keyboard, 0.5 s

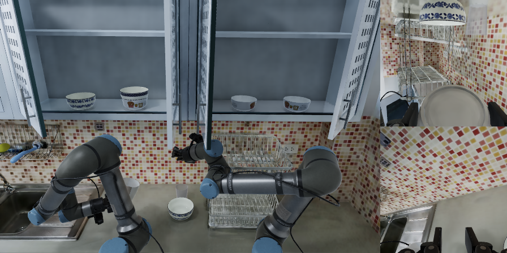R -68 635 1181, -55 49 67, 77 61 19, 30. L -337 865 1148, 92 -5 38, -38 4 93, 80. Camera 1057, 0 37 93, 100 0 0

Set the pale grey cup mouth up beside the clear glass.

R> a24 f31 s5 k1 q2 l2 L> x41
